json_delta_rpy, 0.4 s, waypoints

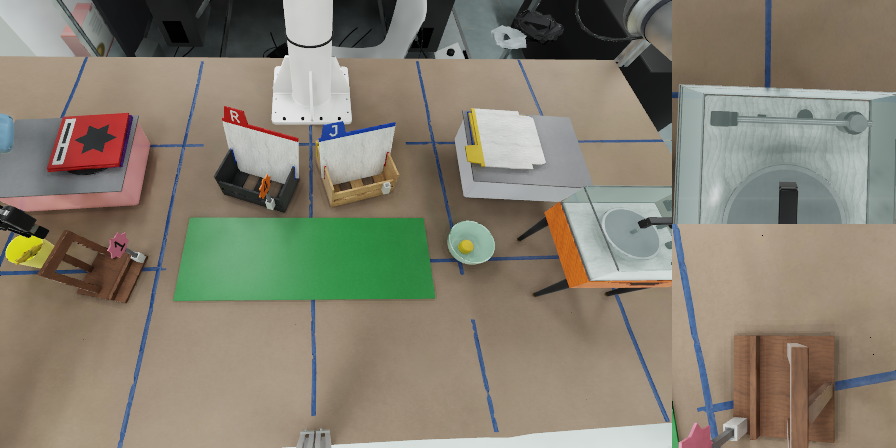R 569 -567 192, 6 24 -97, -22 -94 -25, 38. L 628 673 353, -1 0 -100, 100 -3 -1, 36. Camera 853 14 801, -42 6 -91, 5 100 4

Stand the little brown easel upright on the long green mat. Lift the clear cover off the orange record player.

{"right": {"position": {"x": 0.7, "y": 17.1, "z": -51.2}, "rotation": {"roll": 0.0, "pitch": 0.1, "yaw": 0.0}}, "left": {"position": {"x": 0.8, "y": -0.2, "z": -58.6}, "rotation": {"roll": 0.5, "pitch": -0.4, "yaw": -0.5}}}
